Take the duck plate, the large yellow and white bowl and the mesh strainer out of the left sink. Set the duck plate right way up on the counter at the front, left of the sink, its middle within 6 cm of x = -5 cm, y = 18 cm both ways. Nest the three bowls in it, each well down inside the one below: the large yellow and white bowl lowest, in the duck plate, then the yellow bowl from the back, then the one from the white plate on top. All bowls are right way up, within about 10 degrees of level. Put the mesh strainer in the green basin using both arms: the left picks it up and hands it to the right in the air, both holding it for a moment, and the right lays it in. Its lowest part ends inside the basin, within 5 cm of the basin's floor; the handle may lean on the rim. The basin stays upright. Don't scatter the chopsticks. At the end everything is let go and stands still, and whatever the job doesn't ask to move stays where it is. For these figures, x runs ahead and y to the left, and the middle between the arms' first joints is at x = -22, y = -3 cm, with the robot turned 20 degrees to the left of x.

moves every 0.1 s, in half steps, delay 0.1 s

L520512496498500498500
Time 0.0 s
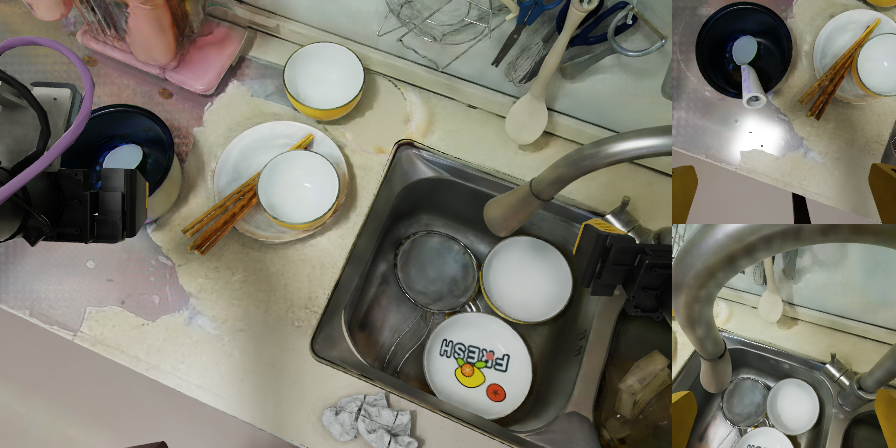C570 R576630296504555583600500495093 L440630303502590544600500495093

L538526494493500495500
L559538489490500492493
L566536486492498491493
L570534483494496491492
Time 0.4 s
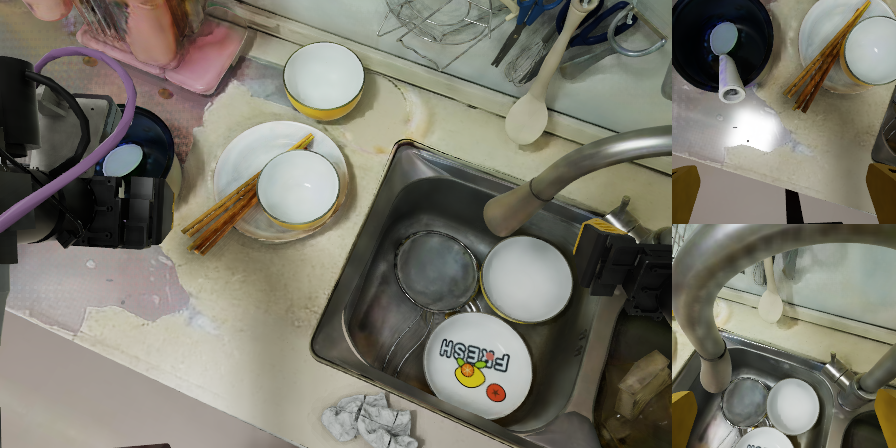C570 R576630296504555583600500495093 L447636302506592538600497491089

L570530483494494491495
L568530483494492491493
L566532486494490491495
L566536486494490489494
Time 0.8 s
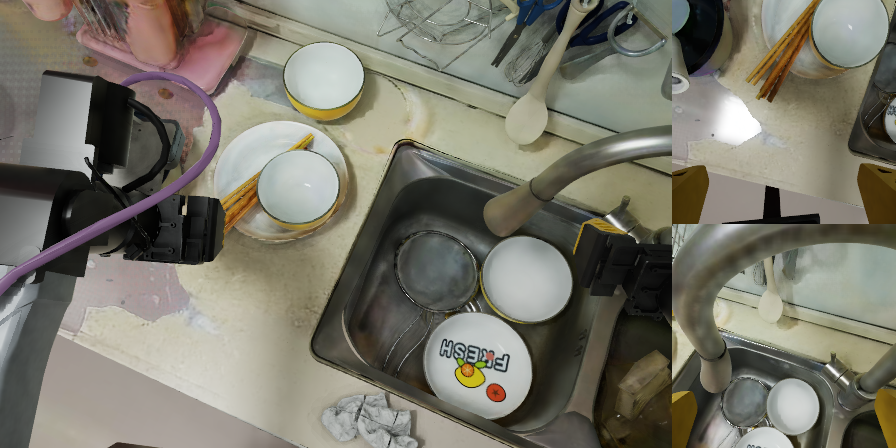C570 R576630296504555583600500495093 L460644300510595530599493489079

L566534486494490489500
L569534487494490489494
L571536489492490490495
L572540491489490488493
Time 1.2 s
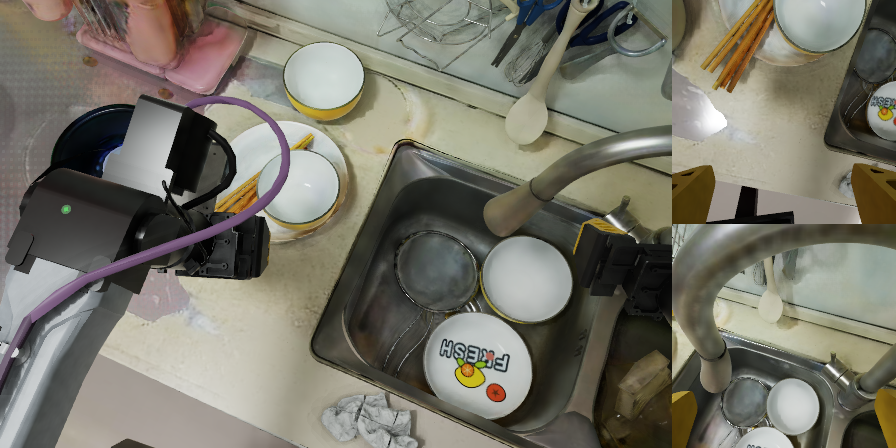C570 R576630296504555583600500495093 L472651296514596525599489490072

L572546493487490488500
L574550492485492489494
L578550489485494489500
L579548489485494487494
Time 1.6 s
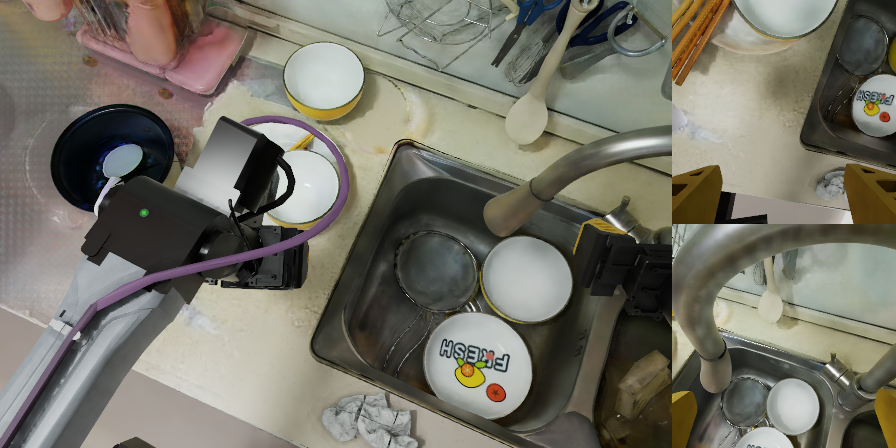C570 R576630296504555583600500495093 L482658294516597519599486492064

L581548487484494485495
L583548486484494483493
L585548486482494483500
L585548486483496485494
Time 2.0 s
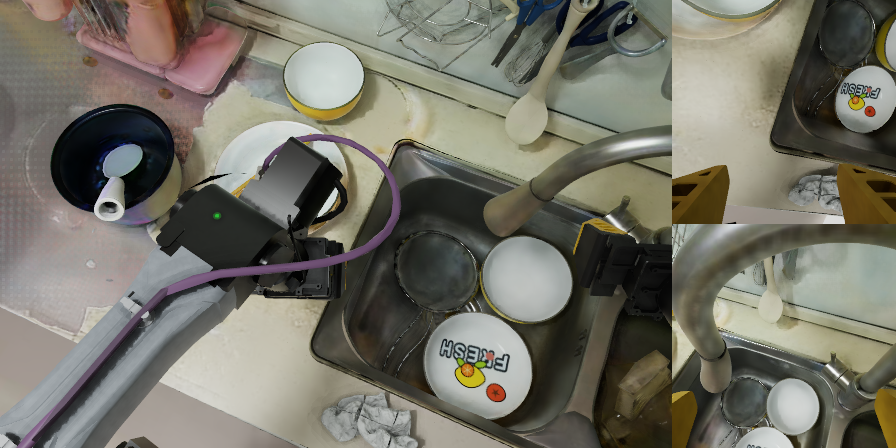C570 R576630296504555583600500495093 L494666293520597513598481493056

L584550484483496485500
L582554482485496487495
L580554481485496487500
L578556483485496489495
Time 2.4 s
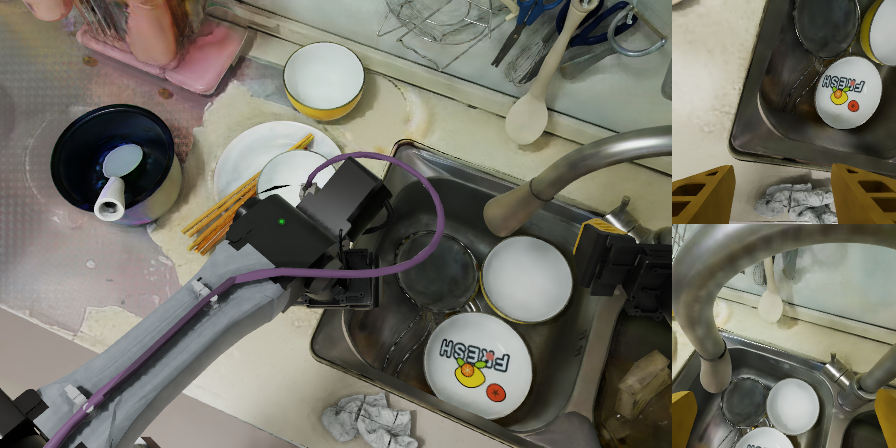C570 R576630296504555583600500495093 L506675290524597507597476494050

L578558483485496489500
L576560482488496490495
L573564480490498492500
L570566481492498493500
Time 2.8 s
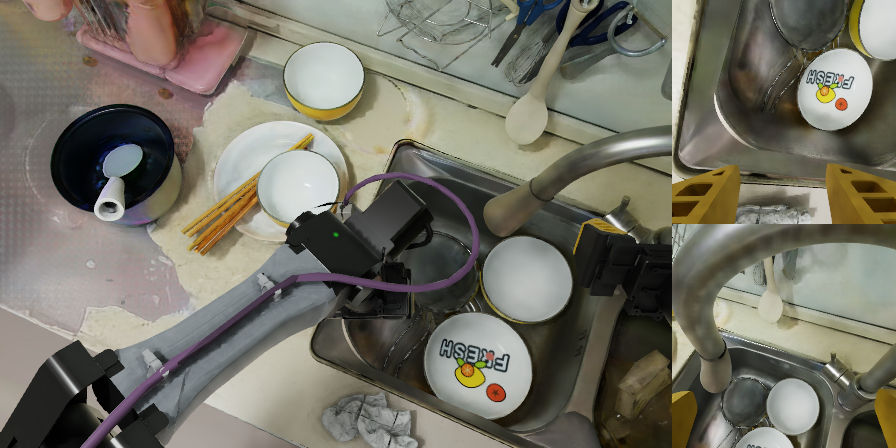C570 R576630296504555583600500495093 L517684288527596503596473495044

L568568483493496495500
L562572485495496497500
L560574485498496498500
L552576487502496502500
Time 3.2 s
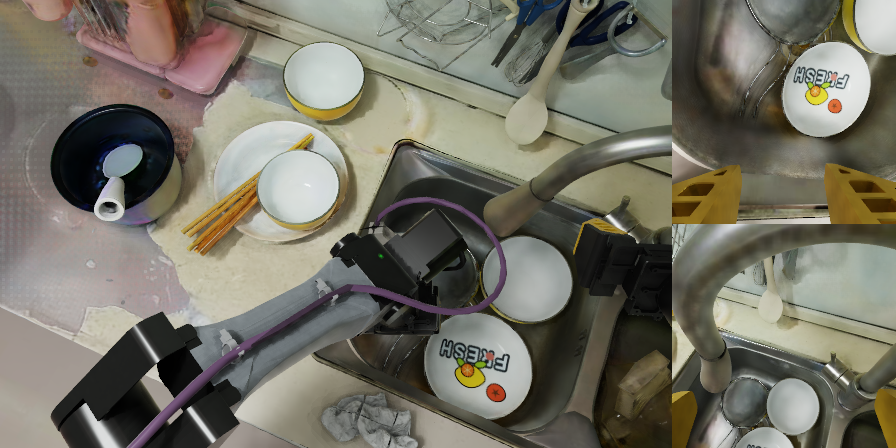C570 R576630296504555583600500495093 L527695285528596501596472495043

L549580489505496505500
L543582491508496507500
L540584494510496508500
L538584496508496510500
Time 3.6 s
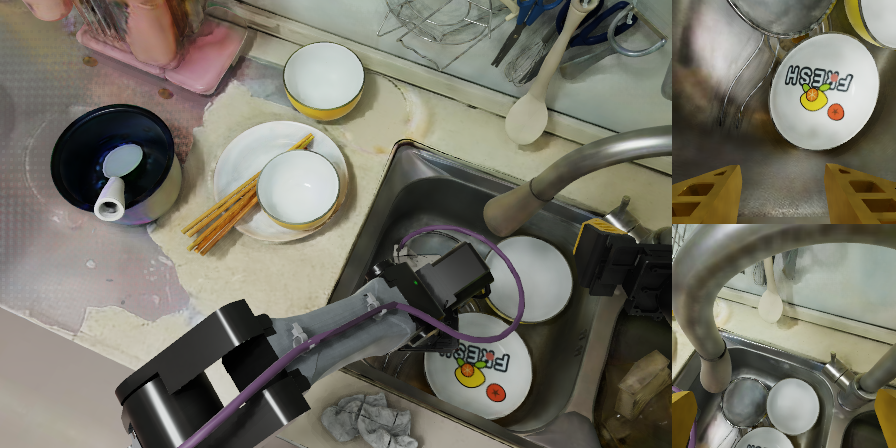C570 R576630296504555583600500495093 L535708282526597502597474494043

L534576497506496511500
L529554502506494507500
L526538505497496507500
L523530503491498506500
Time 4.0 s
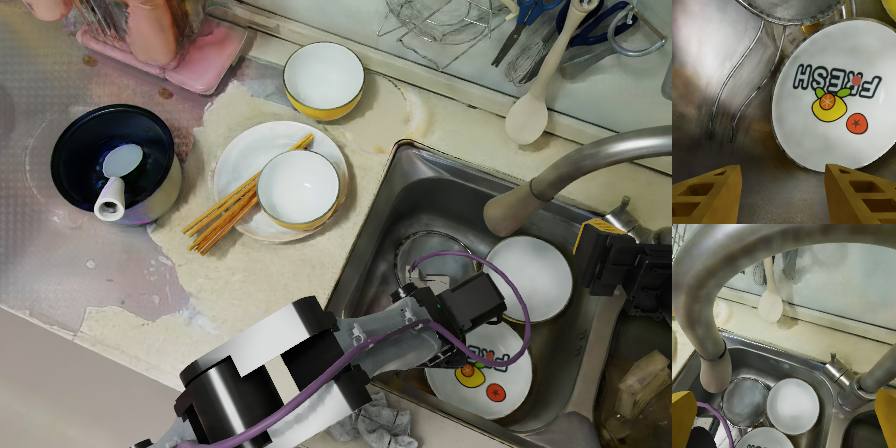C570 R576630296504555583600500495093 L538720279519598503598481494043

L518532498486498509500
L503534487482500512500
L492526483482500512500
L487522478478500513500
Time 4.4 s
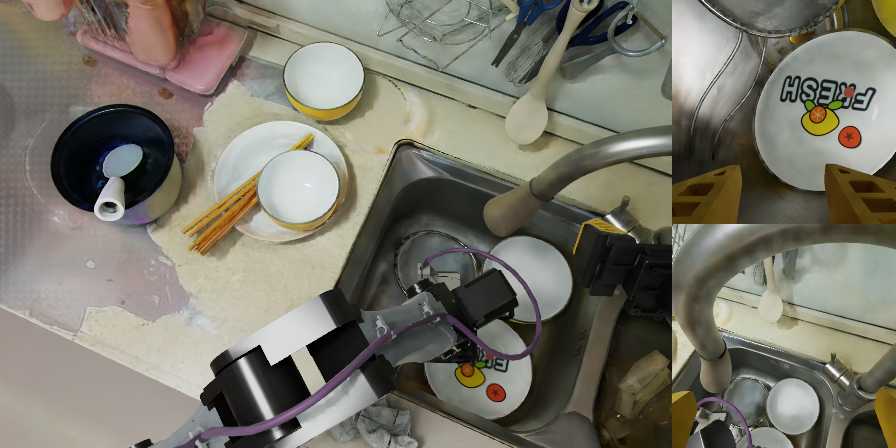C570 R576630296504555583600500495093 L543724281519598501598481494043

L484520475474502514500
L484522475470502515500
L480522474469502517500
L474520475471502517500
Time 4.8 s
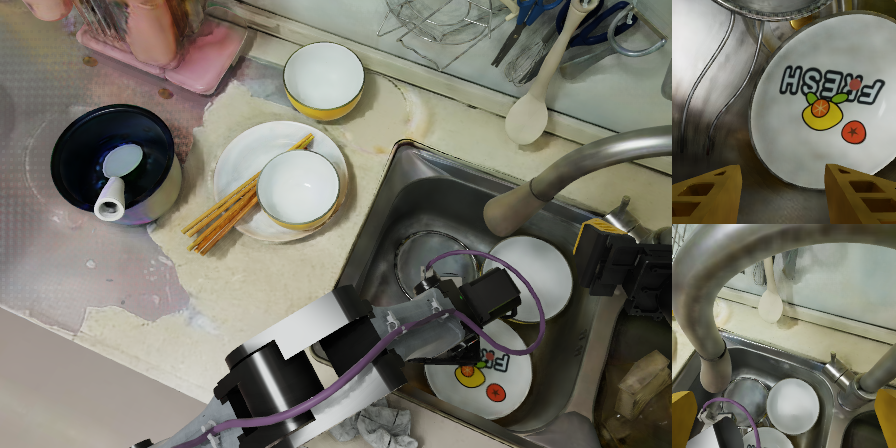C570 R576630296504555583600500495093 L544727279517598494598483495043

L472518475471502517500
L475514477476502513500
L477510480480502512500
L478506482484502510500
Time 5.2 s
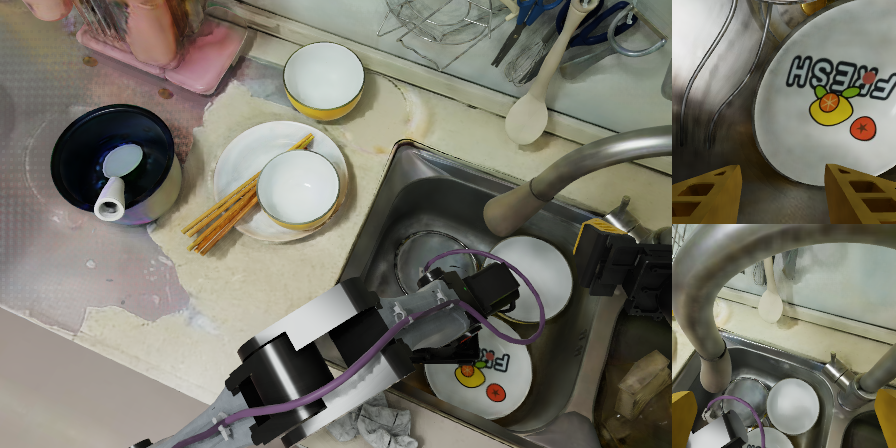C570 R576630296504555583600500495093 L543729278514598487599486497043

L480504484486502509500
L481504488488502509500
L481504488488502509500
L481504488490502508500
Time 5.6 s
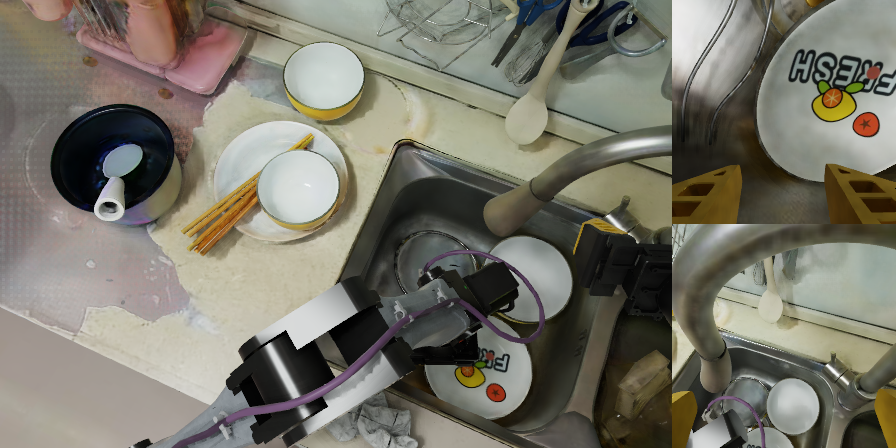C570 R576630296504555583600500495093 L542729278513598485599486496043

L483504489491502508500
L488502490495502505500
L495500495
hold
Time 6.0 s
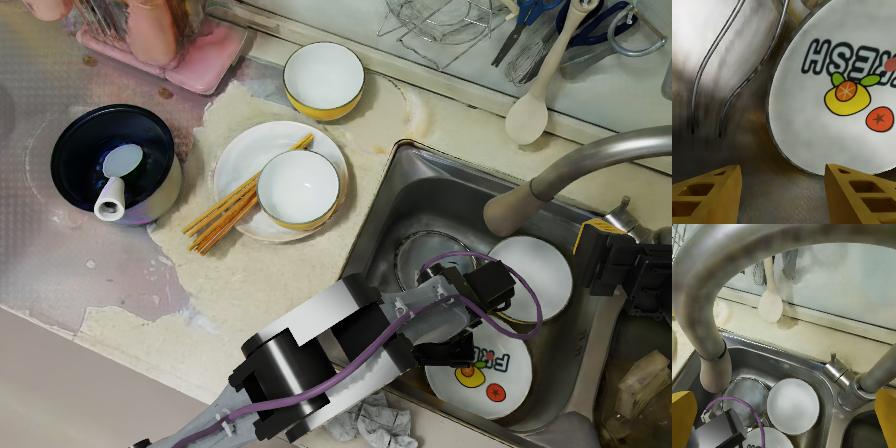C570 R576630296504555583600500495093 L540730276510598481599489496043

hold
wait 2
L501526506
L500546510502500502500
L501560512
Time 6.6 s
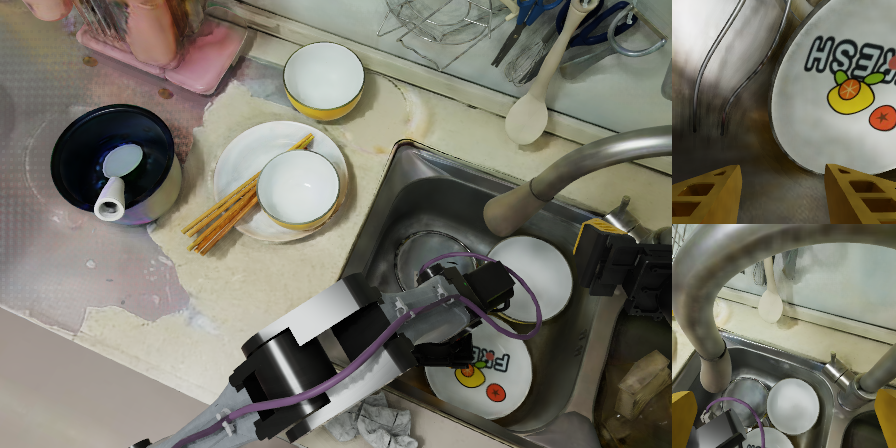C570 R576630296504555583600500495093 L540731276508598480599491496043

L507548515
L516536517509502494500
L522526518510502492500
L522528516510502492500
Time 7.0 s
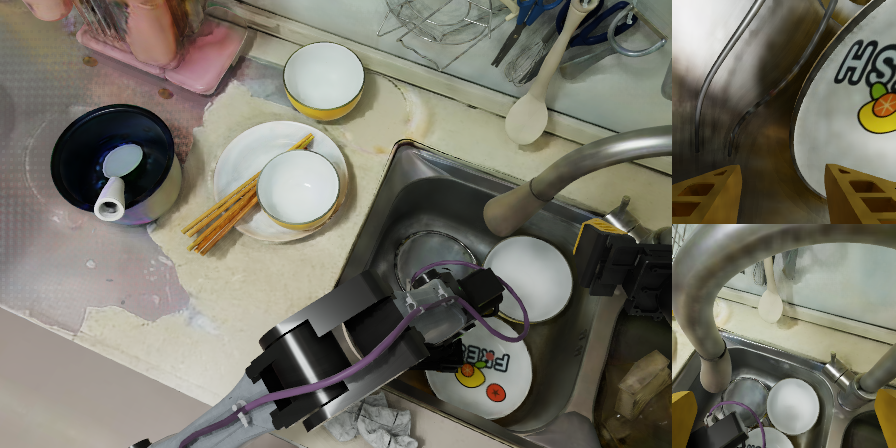C570 R576630296504555583600500495093 L537738275505597478600494496043

L519528512509500494500
L517526511509500494500
L517520511509500494500
L516518509509500494500
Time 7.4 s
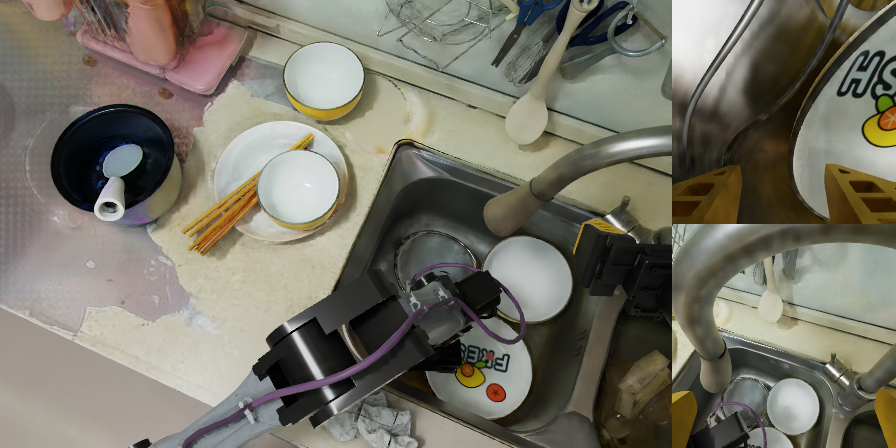C570 R576630296504555583600500495093 L538742275505597478600494496043

L514520507509500494500
L511522506509500496500
L507518505507500496500
L505514505507500496500
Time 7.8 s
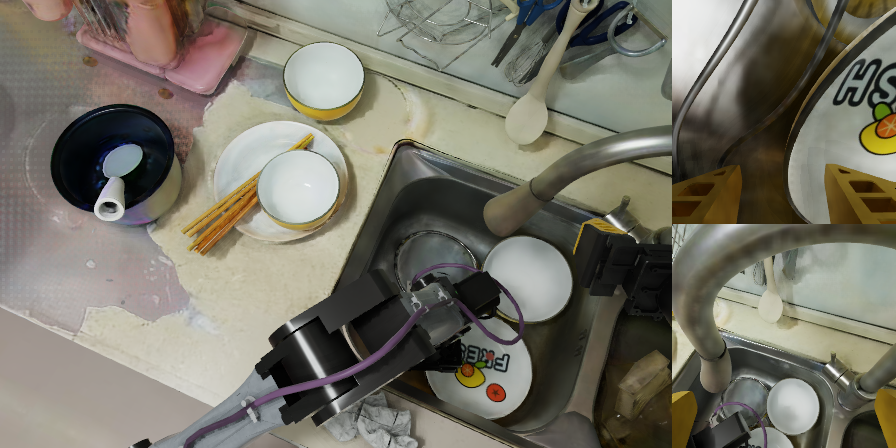C570 R576630296504555583600500495093 L538744276507598479600492496043

L505512505508500498500
L505512503508500498500
L503512503506500499500
L503510503506500499500
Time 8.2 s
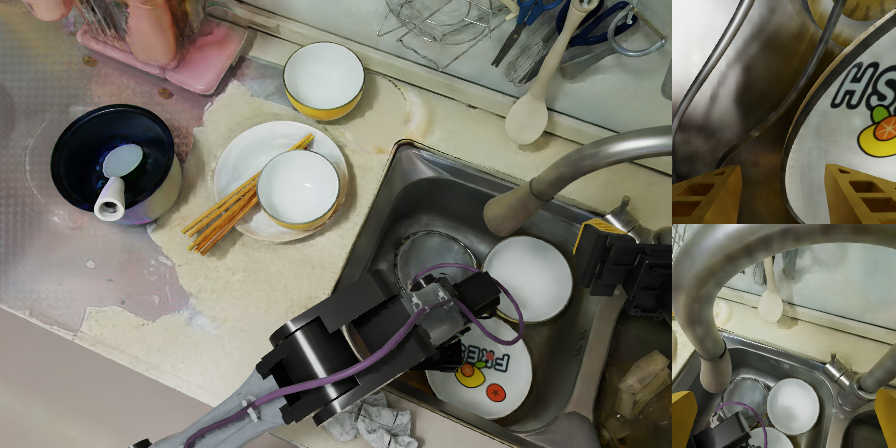C570 R576630296504555583600500495093 L539744276508598479600491496043

L500510502
L498508498
L498506498
L498504498
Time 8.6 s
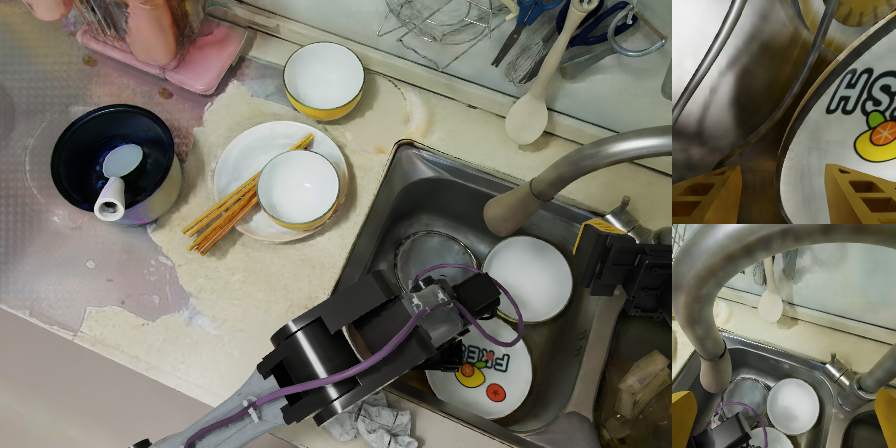C570 R576630296504555583600500495093 L540745277509598481599490495043

hold
hold
hold
L498500500500498500460
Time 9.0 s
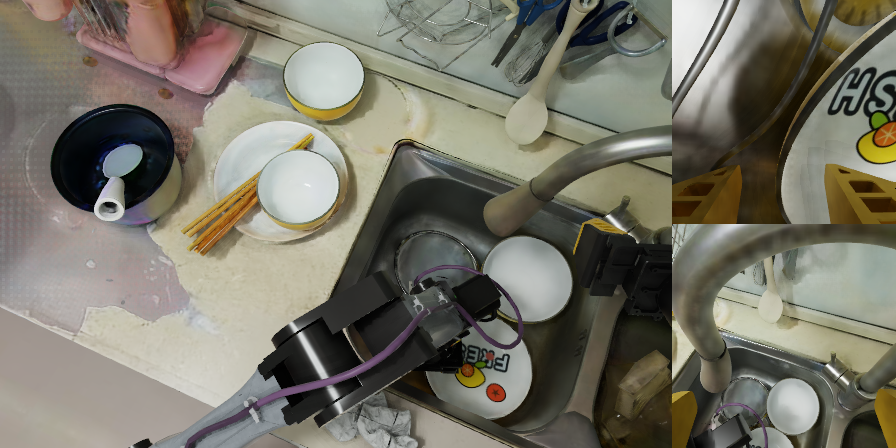C570 R576630296504555583600500495093 L540745276508598481599490495043

L498500500500498500460
L498500500500498500479
L495500497498500502492
L495500497498500502492
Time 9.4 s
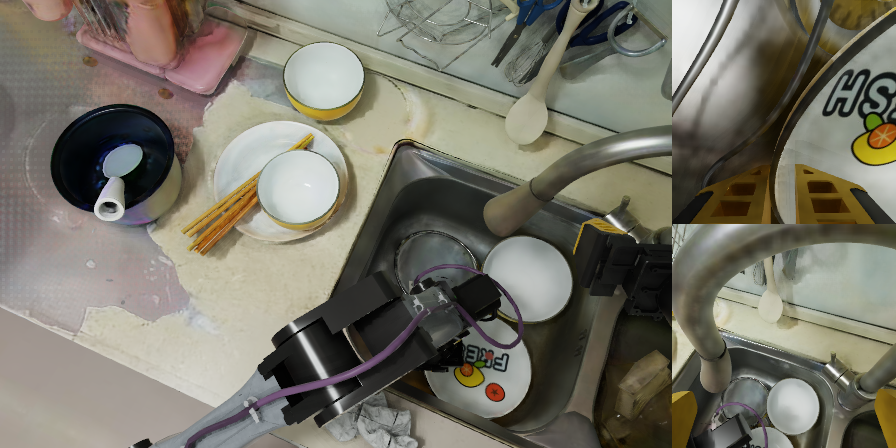C570 R576630296504555583600500495093 L540745277509598482599490495009

L495500497498500502492
L490478500498500500492
L484456501500500498492
L473430508503500497492
L466406513508500498492
L461390521515500501492
L460386525521502502493
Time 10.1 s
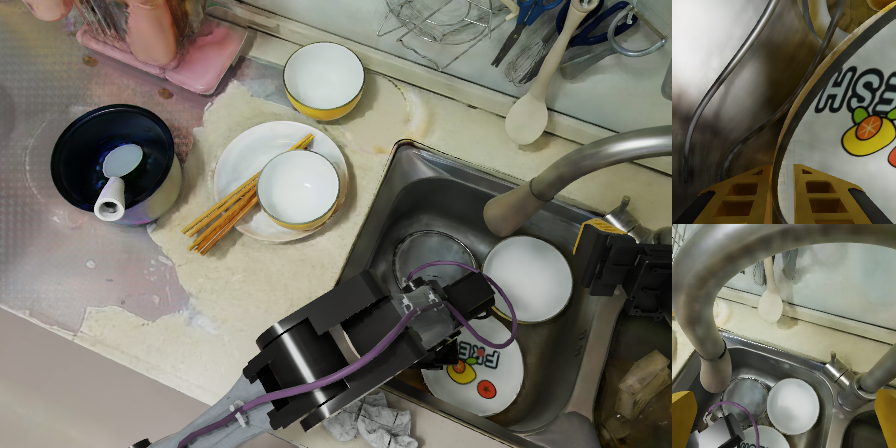C570 R576630296504555583600500495093 L537740278511598486599489497007

L462384524520500498494
L474374524518500490494
L490364519512500481494
L503360516509502476494
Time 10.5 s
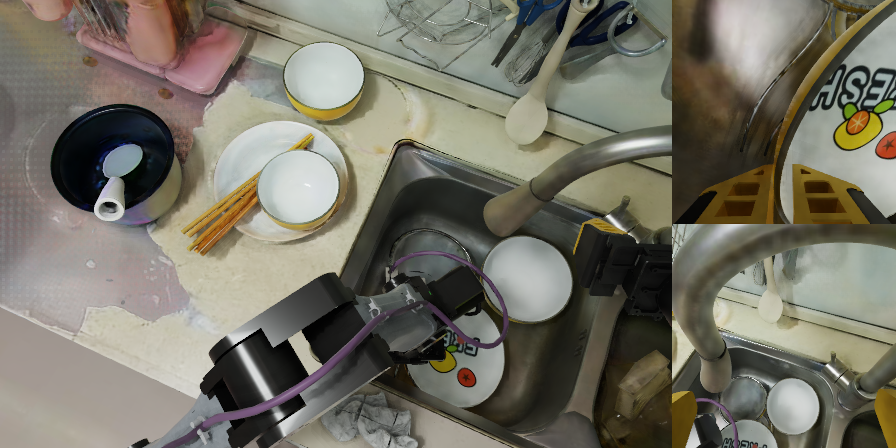C570 R576630296504555583600500495093 L529729280508600496600492499006

L508360510506502470494
L512360508505500468494
L511360506503500465494
L513358505502500463494
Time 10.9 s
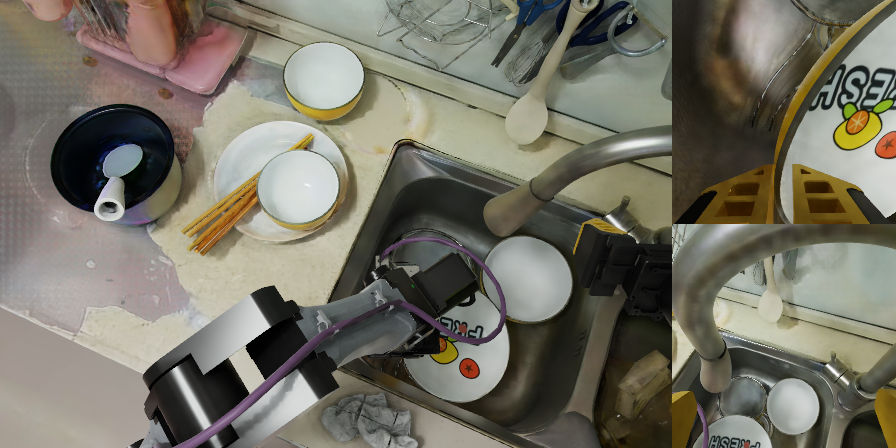C570 R576630296504555583600500495093 L526714281514599499599486500006

L507360505502500461494
L498364502502500461494
L484372499500500463494
L474378495501500465494
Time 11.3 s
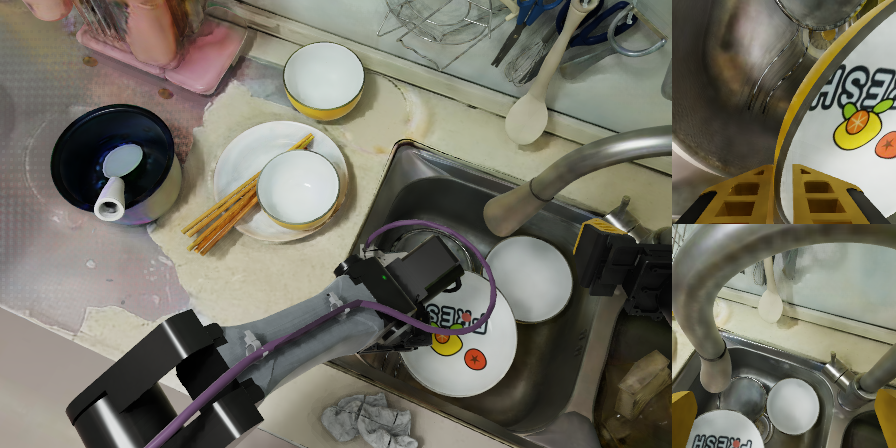C570 R576630296504555583600500495093 L523701281523597500597477504006

L460390494500502469494
L451402492500502471494
L443418492501504475494
L439432491502506479494
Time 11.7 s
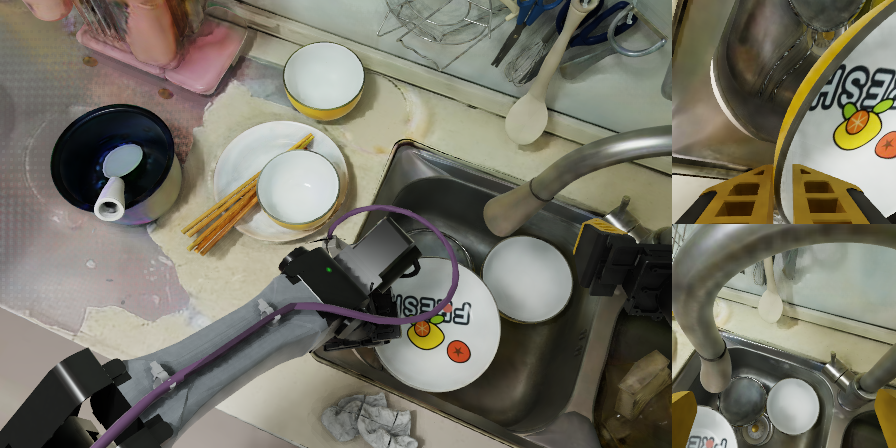C570 R576630296504555583600500495093 L513691281529596500595472509006

L439440491502508481494
L439446491502508481494
L439450491502508481494
L439452491504508481494
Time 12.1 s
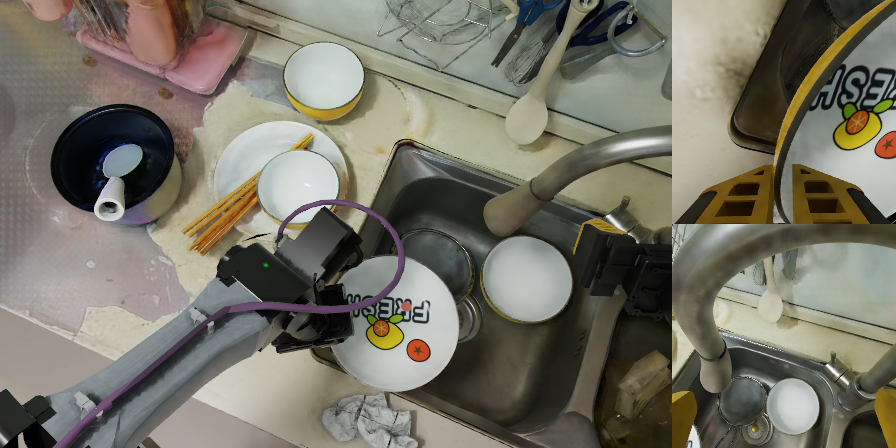C570 R576630296504555583600500495093 L498688280527596498595473513006

L438454489504510481494
L438454487504510481494
L438456487504512481494
L438458487504512483494
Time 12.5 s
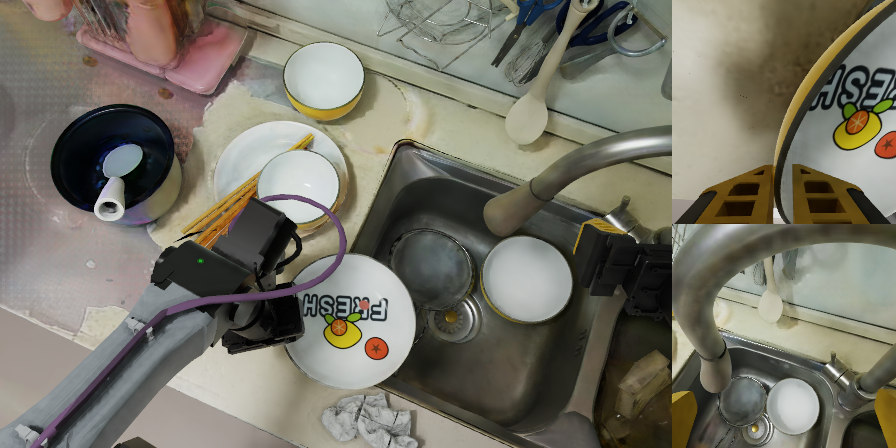C570 R576630296504555583600500495093 L484687280527596497595474516006

L437462485503512483494
L437464483503512483494
L437466481503512483494
L438466479505514485494
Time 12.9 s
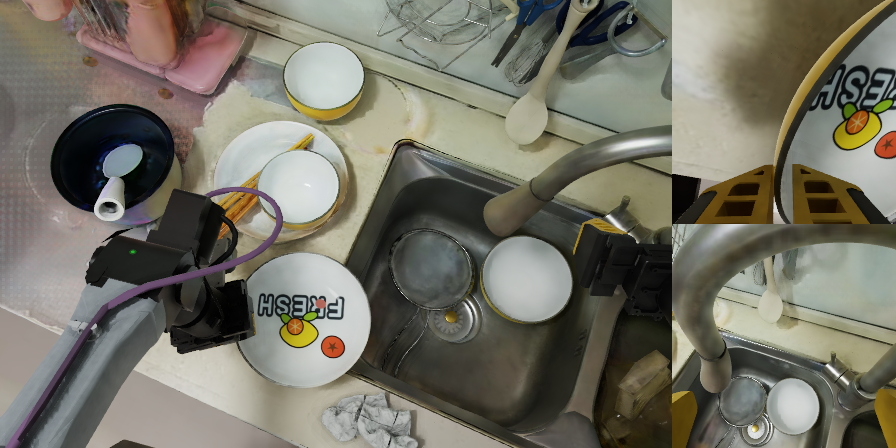C570 R576630296504555583600500495093 L470686280526596495595475519006

L440474478505514485494
L442480480505514485494
L468480482507514486494
L478496484505516487494
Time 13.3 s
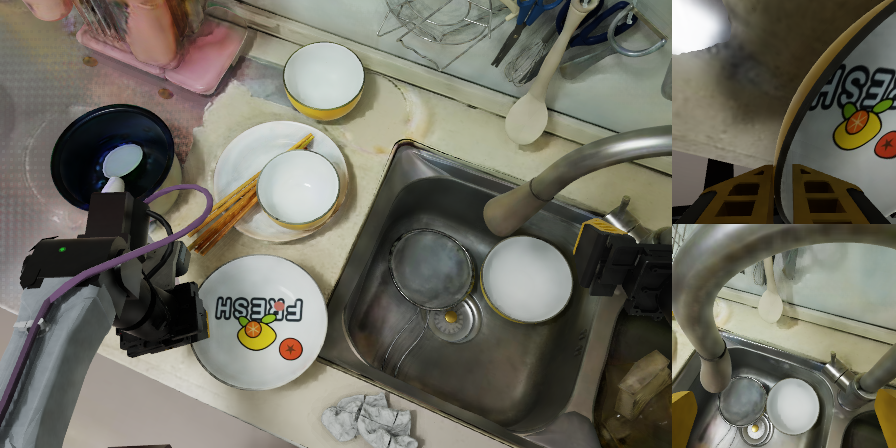C570 R576630296504555583600500495093 L456686279527596495594475521006

L487508486505514487494
L483514487503510487494
L493504497506508489494
L504504507510508490494
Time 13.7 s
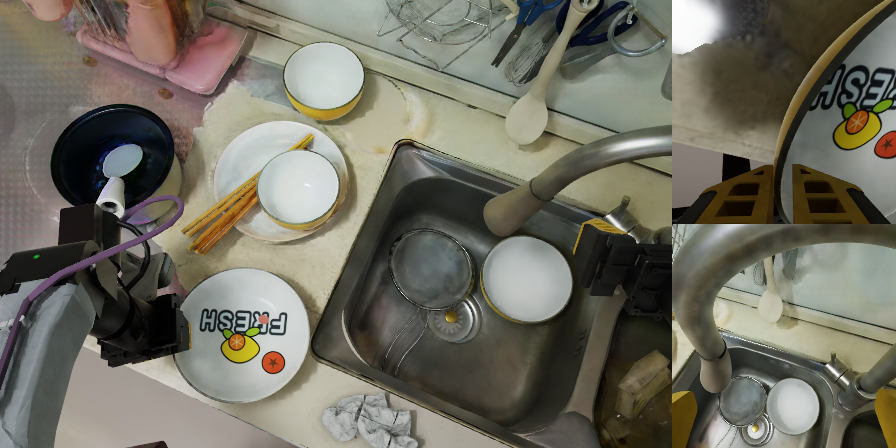C570 R576630296504555583600500495093 L451690275528596491595474519006

L511506512512508489494
L512510510510506490494
L512508510510504490494
L511502512512502489494
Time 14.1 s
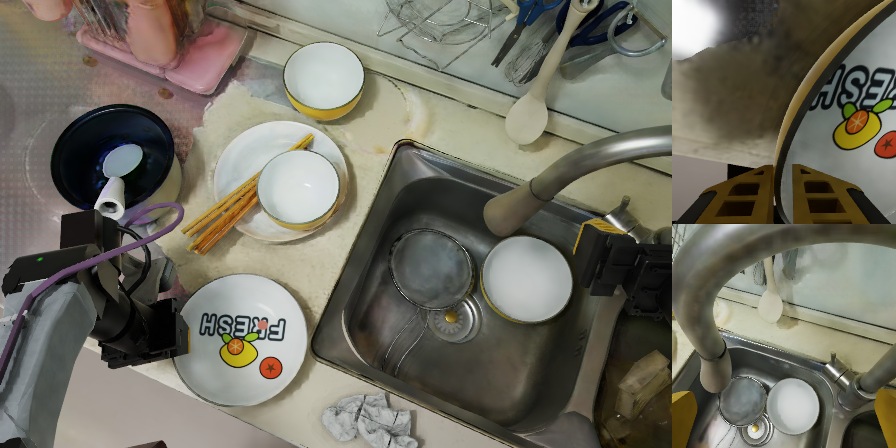C570 R576630296504555583600500495093 L451693275528595490595474516006

L510506510510502490494
L510508508509502492494
L508510509507502492494
L506506507507500494494
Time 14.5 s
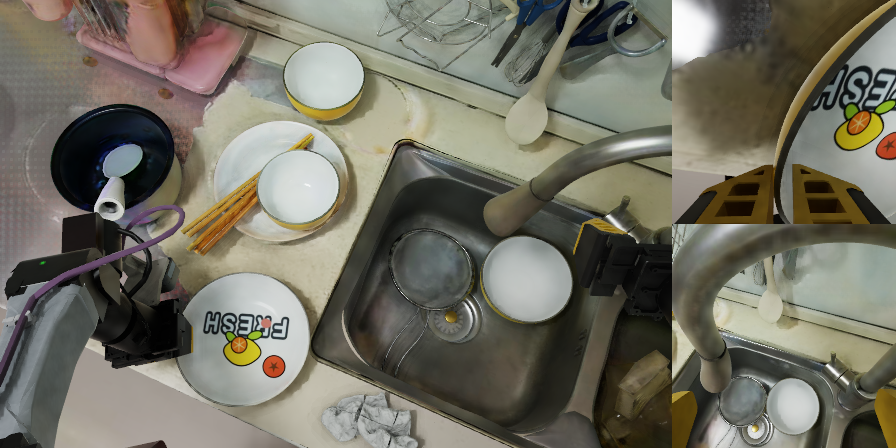C570 R576630296504555583600500495093 L451694276530595492595471515006

L503504505505500497494
L503500503
hold
hold
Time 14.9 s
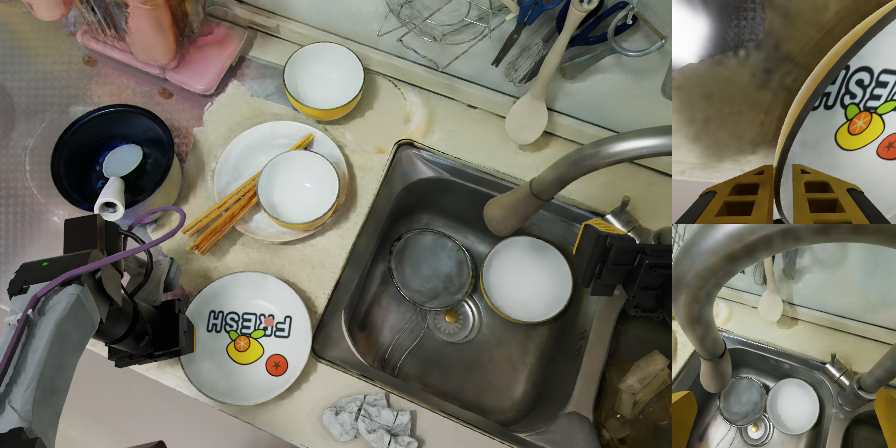C570 R576630296504555583600500495093 L452695276532595493594469515006

hold
hold
hold
hold
L498496502502500500518
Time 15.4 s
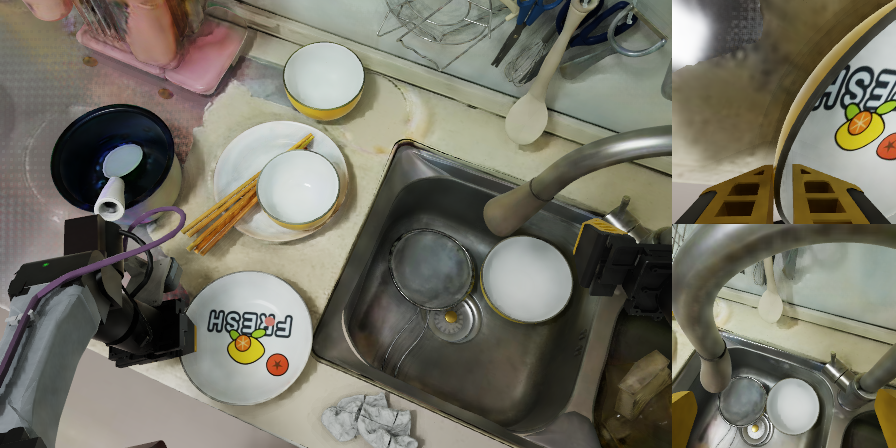C570 R576630296504555583600500495093 L452695276532594493594469514006

L498496502502500500518
L498488502502500500516
L497480503
L493460504
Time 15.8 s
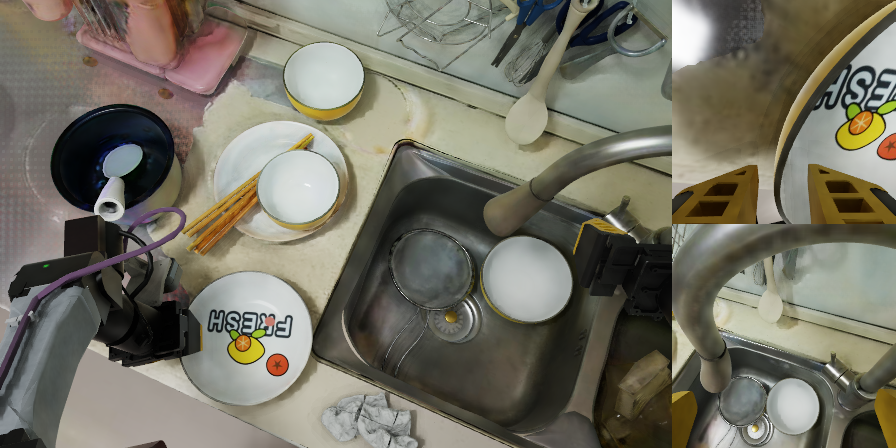C570 R576630296504555583600500495093 L452696276532595494594469514024

L491438504
L492442502
L497458497
L503478487495504497500
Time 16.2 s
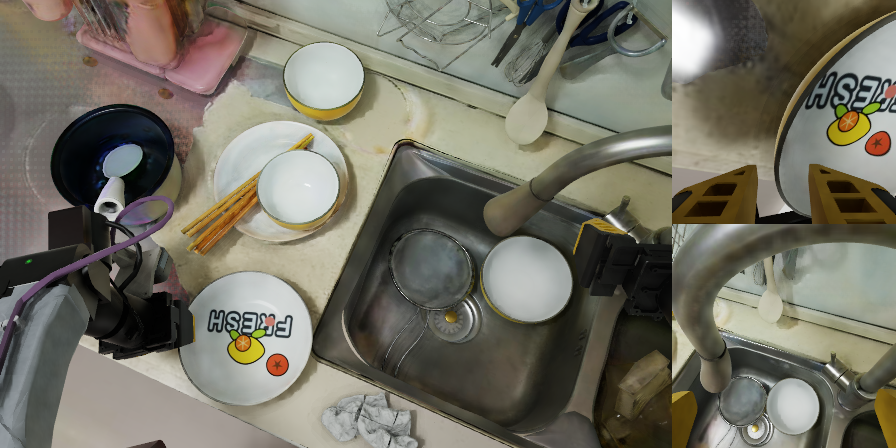C570 R576630296504555583600500495093 L450690278531595497594470515025

L503482487493504497500
L502482491
L503484493
L502486498
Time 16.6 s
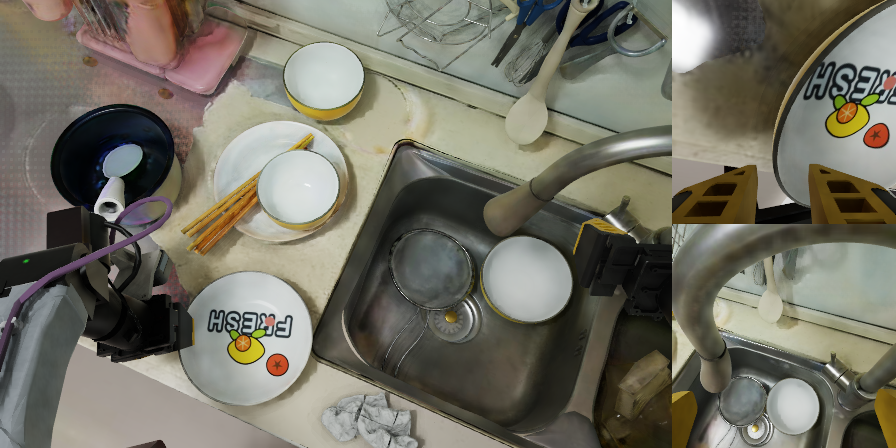C570 R576630296504555583600500495093 L451689277532595495594469514025

L500490500
L500494500
hold
hold
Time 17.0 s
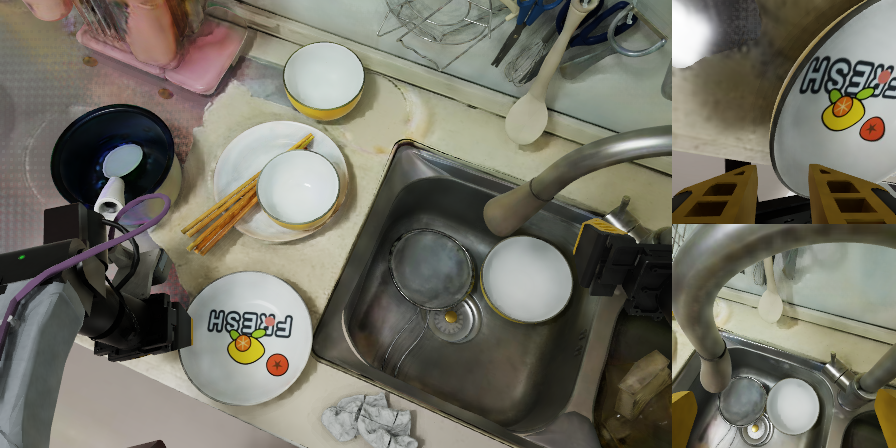C570 R576630296504555583600500495093 L451688277532595494594469514025

hold
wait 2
R497520497493492495500 L497480503
R496540491485484489500 L491460506502500502500
R492566483478472484490 L481442516509502504500
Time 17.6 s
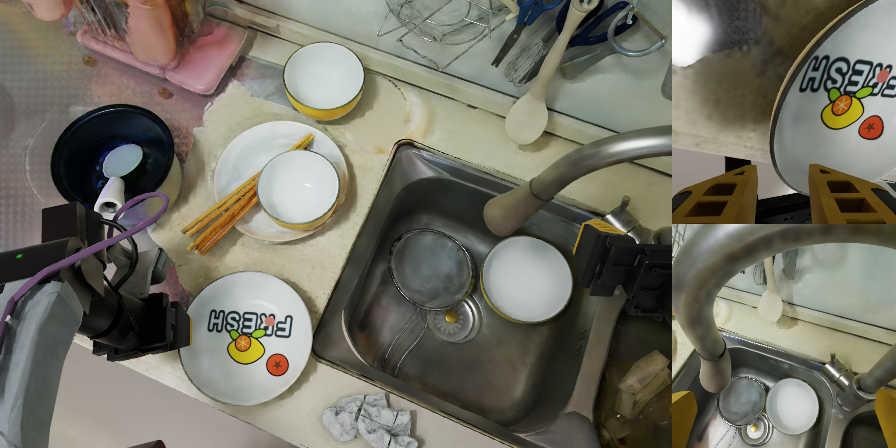C570 R576630296504556583600499496093 L450686277532595494594469514025

R488588474470464482490 L476434520512504508500
R485600468467458480489 L468436523517506513500
R482598465469456478494 L463440528520508516500
R481596461471454478492 L458444532522510518500
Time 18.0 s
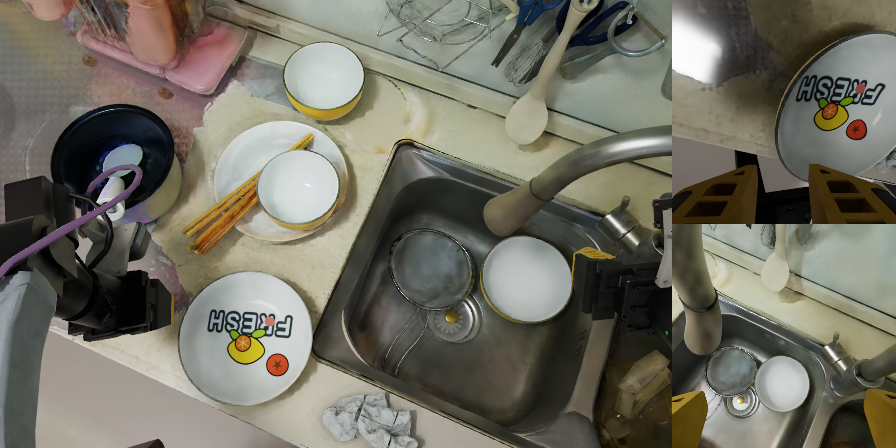C570 R576642293499566575599490510080 L446676283528596503595472510025

R483594459471454478494 L457446538525510519500
R484590456473454477492 L456446542525512521500
R484592456471454478494 L456446544527512521500
R484594456471454480492 L453446547527512521500
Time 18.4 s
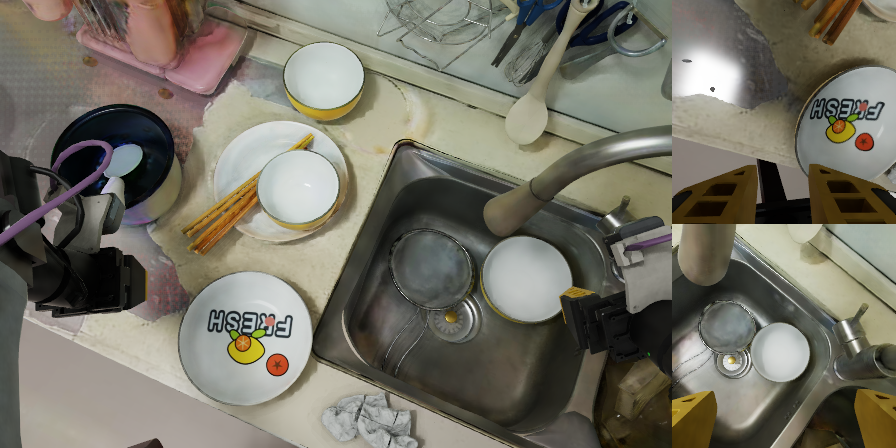C570 R576655288494576564593481531070 L440667289521597514598479503025

R485594458471456480494 L451448549527510523500
R489596459471458480493 L452448551527510523500
R492596463471462478495 L451450556529510522500
R495596468470464476493 L453454557529510520500
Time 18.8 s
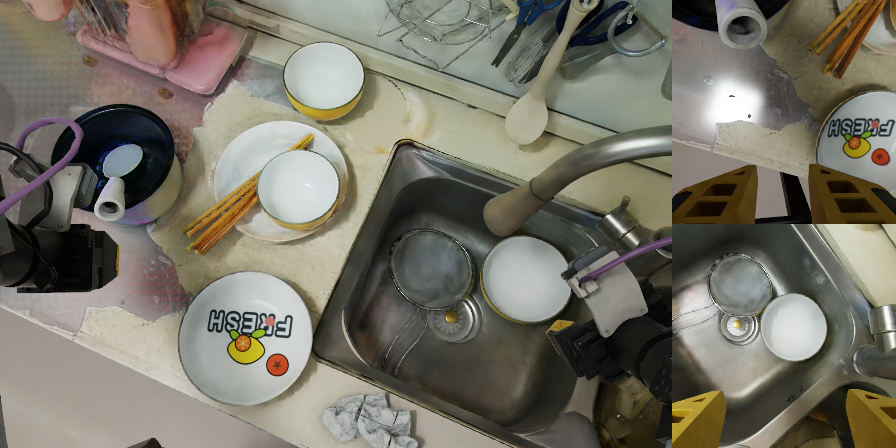C570 R574669282490585552583478552060 L433657295513596526599488497025

R497594476474466475495 L455460559527510519500
R497592488477468476494 L461470555522508518500
R501590496478472476500 L466476552519506514500
R501588506479476478495 L475486544517504511500
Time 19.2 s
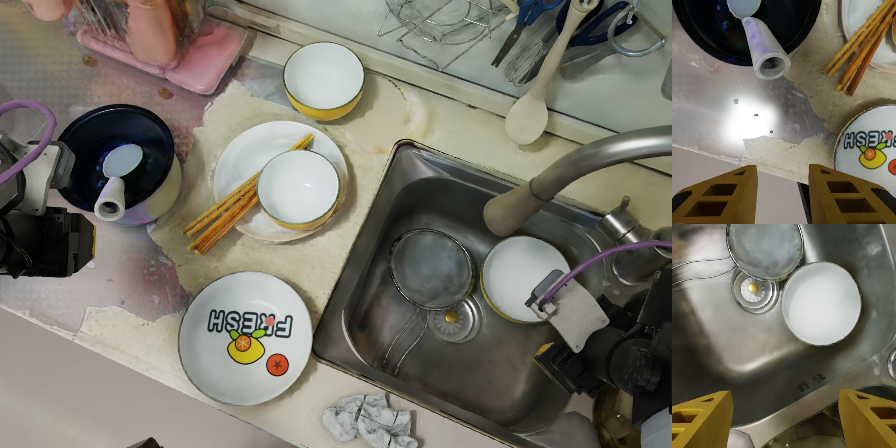C570 R572684279491592537571480568052 L429651299508594534600494492025

R501586514481480479500 L479492537514502509500
R501584524482484481495 L483494534512500508500
R500580531484488483500 L482496532512500508500
R502578536484492485500 L482496532512500508500
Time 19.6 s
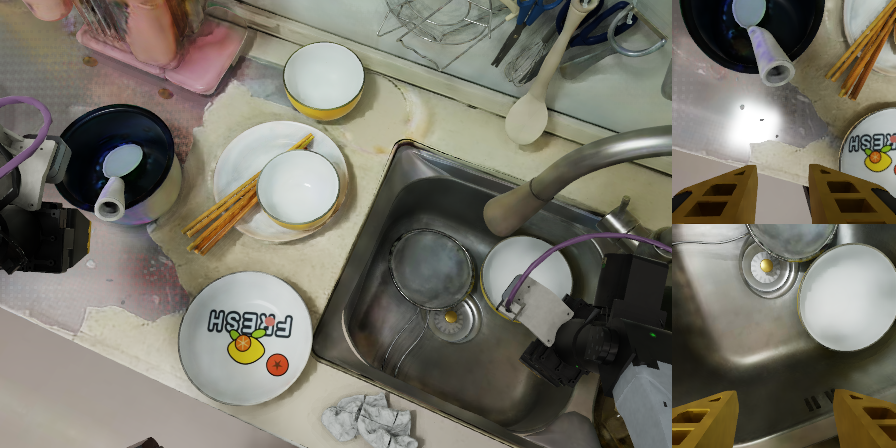C570 R571698281494597525561484578047 L428650300507593535599496491025

R502576538487496488500 L482496532512500508500
R502572536490500492500 L486496530510500506500
R502558536496504493500 L489496523509500504500
R504544536501506494500 L493496516507500503500
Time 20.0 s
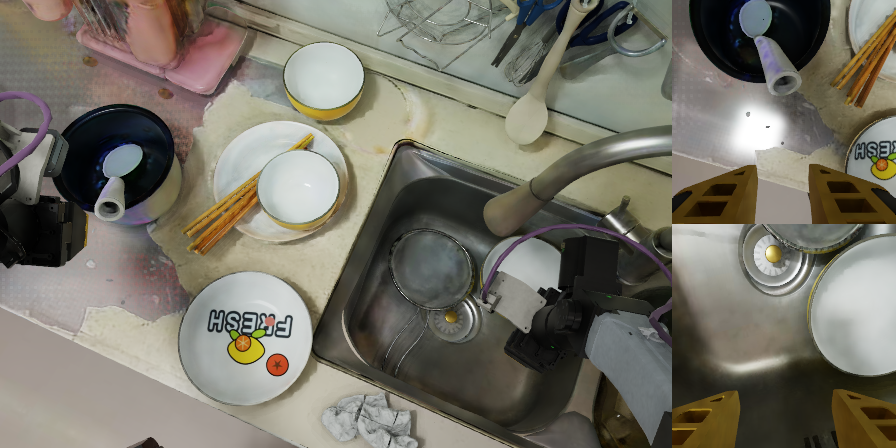C570 R570711284497599515556489582046 L427650303505592538600498490025

R504522530503506495500 L496496509
R503520524501506496500
R502518520
R501524516
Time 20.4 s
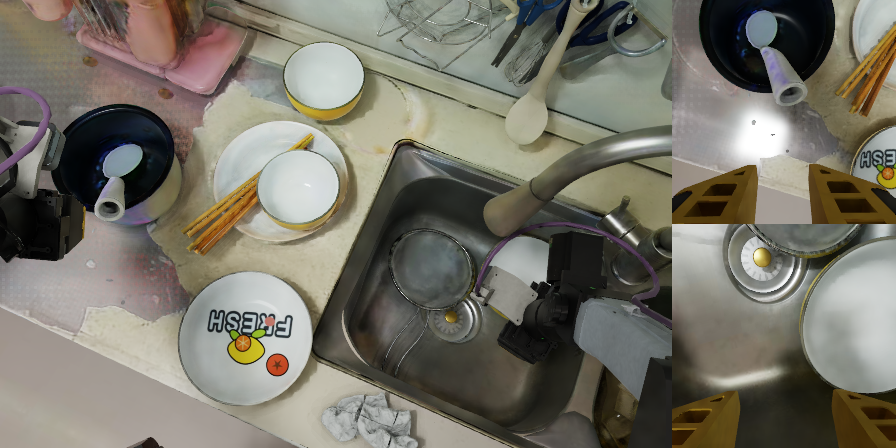C570 R570716288498599516556488582046 L426650305504591541600500490025

R502522510
R502518510
R500512508
R499514506
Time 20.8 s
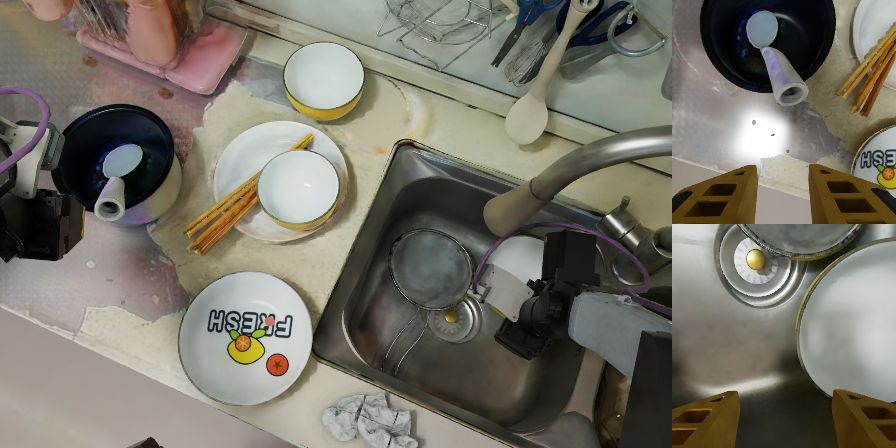C570 R571719290499599516556487582046 L426650305504591541600500490025

R501516504
R501518504496504499500
R500514502496504499500
R500508500
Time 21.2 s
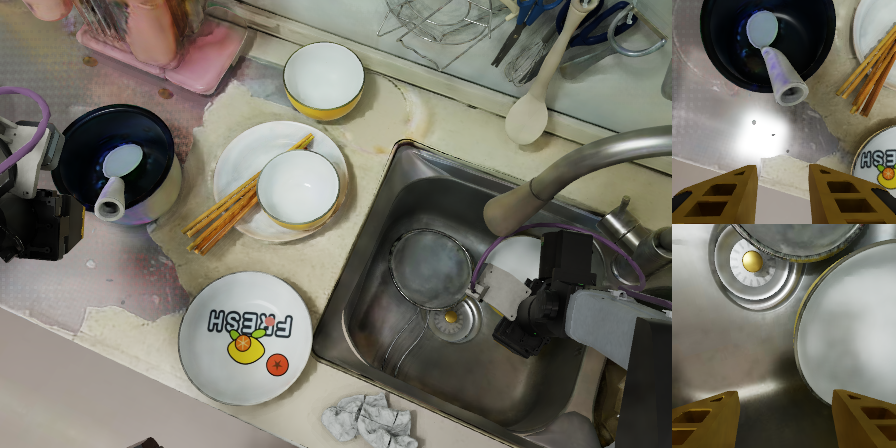C570 R571722291499599516556487582046 L426650305504591541600500490025

hold
hold
R500502498496504499500
R501502496494504499500
